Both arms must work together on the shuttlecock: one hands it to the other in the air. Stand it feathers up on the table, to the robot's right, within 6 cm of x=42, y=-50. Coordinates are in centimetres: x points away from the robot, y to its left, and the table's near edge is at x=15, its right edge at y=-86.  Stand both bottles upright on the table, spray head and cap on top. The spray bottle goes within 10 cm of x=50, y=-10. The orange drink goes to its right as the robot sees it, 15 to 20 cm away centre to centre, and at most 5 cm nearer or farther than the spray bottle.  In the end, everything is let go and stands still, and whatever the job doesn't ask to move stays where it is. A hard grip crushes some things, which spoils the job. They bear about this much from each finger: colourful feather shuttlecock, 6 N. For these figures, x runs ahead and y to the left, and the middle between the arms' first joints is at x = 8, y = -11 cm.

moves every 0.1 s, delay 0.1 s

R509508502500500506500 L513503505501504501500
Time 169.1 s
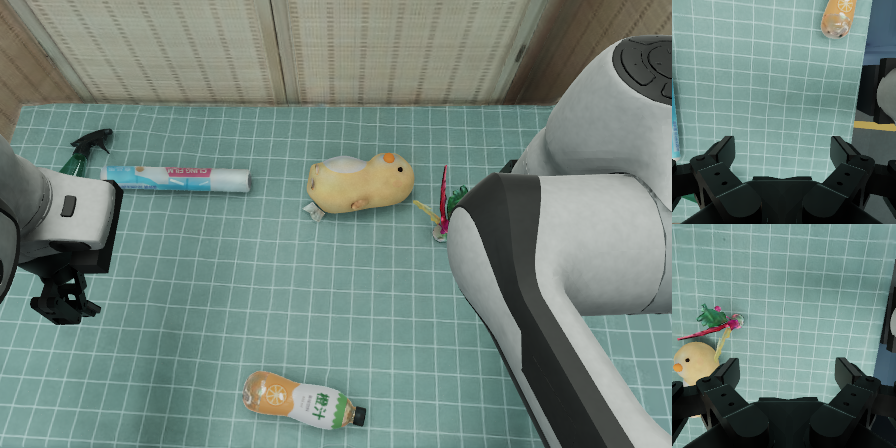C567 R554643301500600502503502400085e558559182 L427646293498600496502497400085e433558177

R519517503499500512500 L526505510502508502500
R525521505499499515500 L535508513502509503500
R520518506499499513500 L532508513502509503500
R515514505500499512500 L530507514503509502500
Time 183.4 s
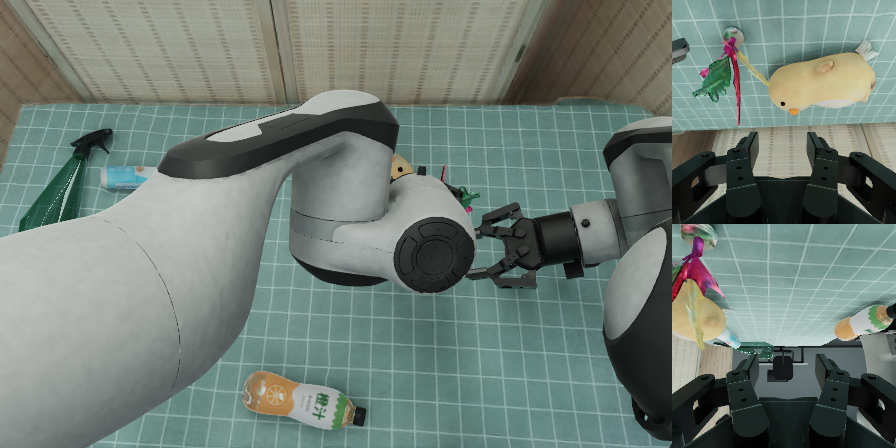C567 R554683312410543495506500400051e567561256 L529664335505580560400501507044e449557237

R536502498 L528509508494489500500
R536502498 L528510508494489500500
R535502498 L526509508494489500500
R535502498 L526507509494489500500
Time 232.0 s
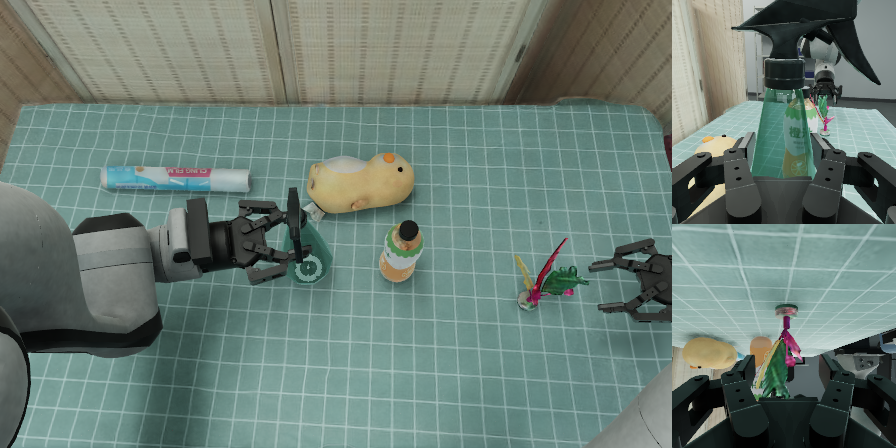C567 R611698303409542497503500400058e595585271 L490674319597511520520500402048e434561252

L500501501500500500537
L500501501500500500537
L500501500500500500529
L500501500500500500519
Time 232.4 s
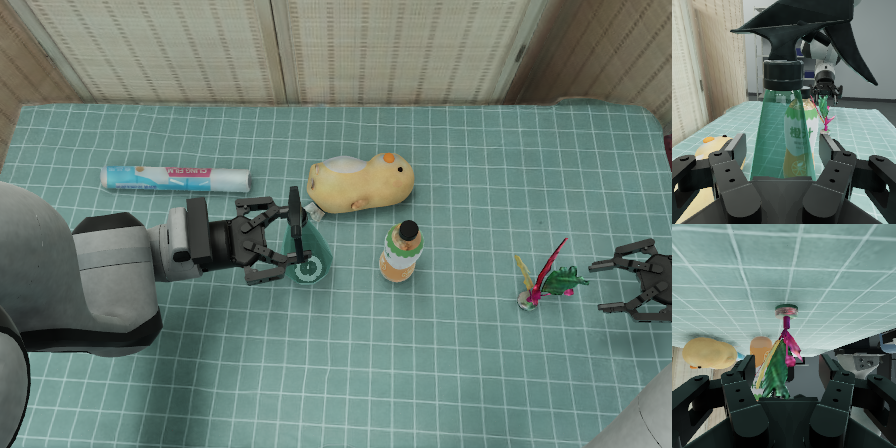C567 R611698303409542497503500400058e595585271 L489674319597511520520500402070e434561252

L500500500500500500510
hold
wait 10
L488500498
L476500495
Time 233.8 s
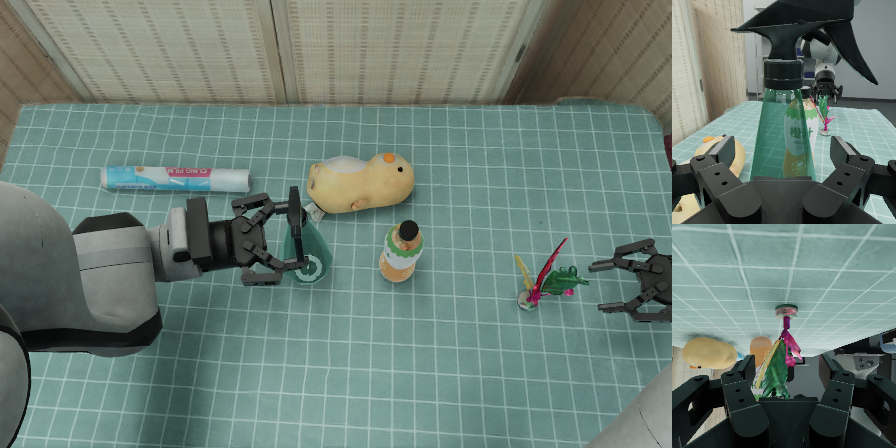C567 R611698303409542497503500400058e595585271 L489675319597511520520500402085e434561252

L465499492
L465497490
L474497492
L477494493
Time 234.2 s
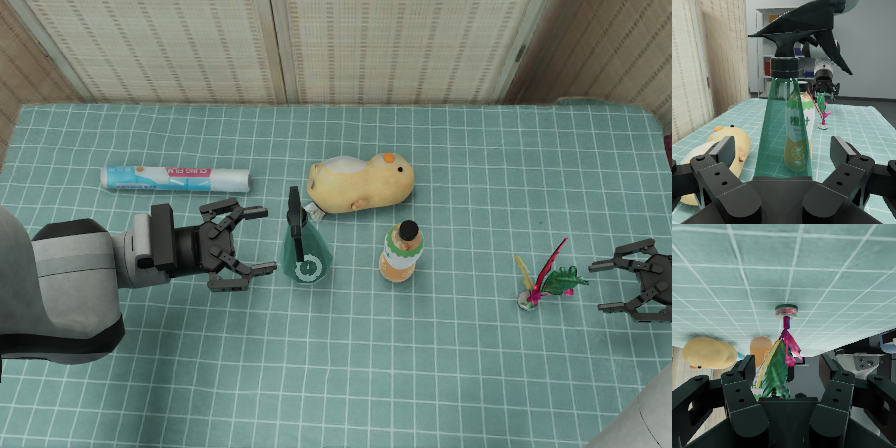C567 R611698303409542497503500400058e595585271 L476674317597511520520500402085e429561251

L479493494
L479492495
L483494495
L490496496
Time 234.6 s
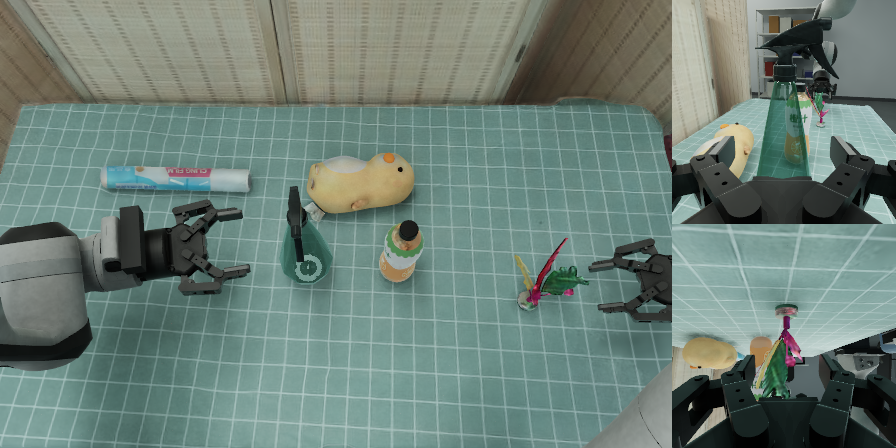C567 R611698303409542497503500400058e595585271 L467672315597511520520500402085e426560249

L492496497
L492496497
L492496497
L493497497
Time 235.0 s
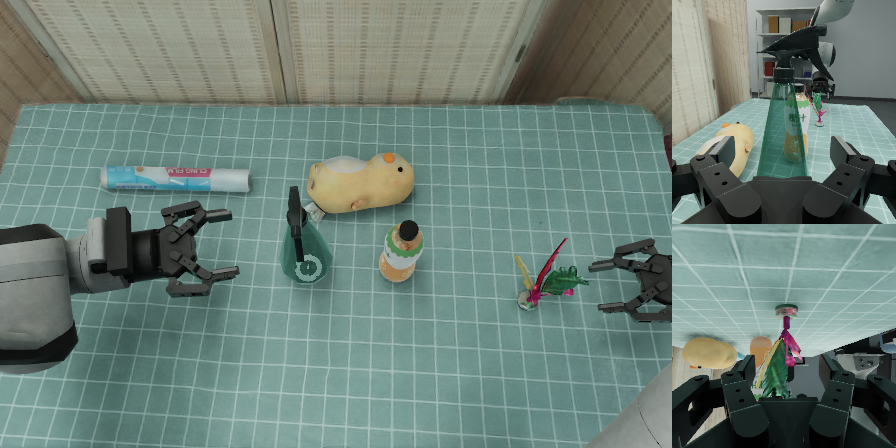C567 R611698303409542497503500400058e595585271 L463671314597511520520500402085e425559248

L494497498
L493496498
L494496498
L497498499
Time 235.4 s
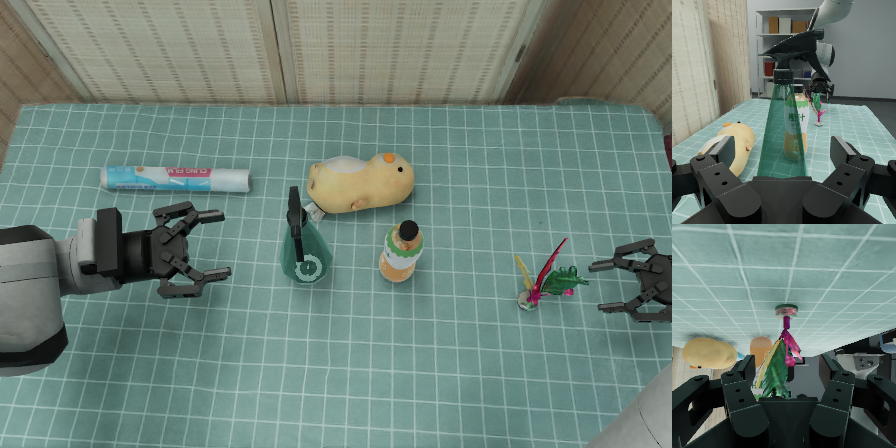C567 R611698303409542497503500400058e595585271 L461670313597511520520500402085e424559247

hold
hold
hold
hold
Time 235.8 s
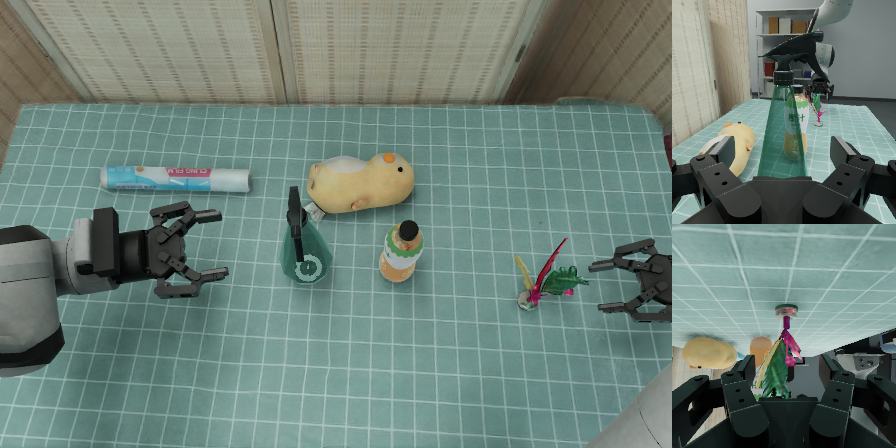C567 R611698303409542497503500400058e595585271 L460670313597511520520500402085e424559247

hold
hold
hold
hold
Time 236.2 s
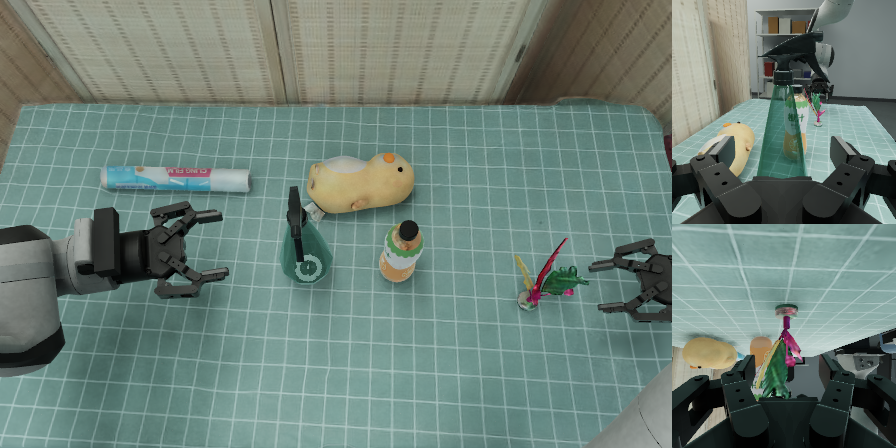C567 R611698303409542497503500400058e595585271 L460670313597511520520500402085e424559247

hold
hold
hold
hold
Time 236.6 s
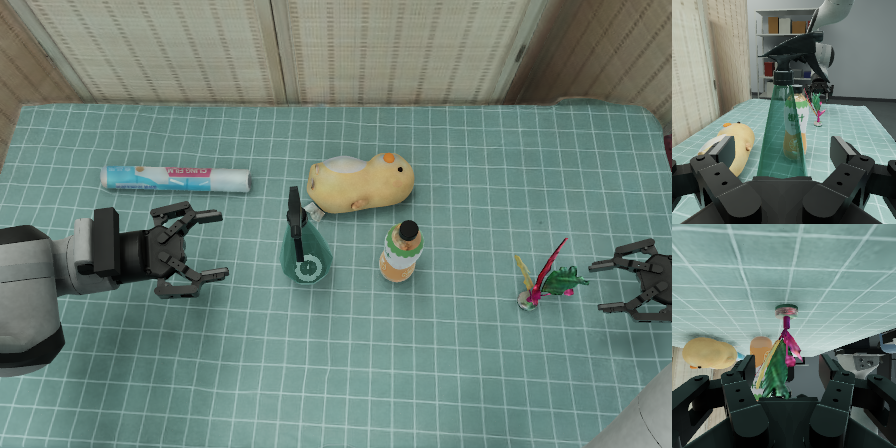C567 R611698303409542497503500400058e595585271 L460670313597511520520500402085e424559247

done
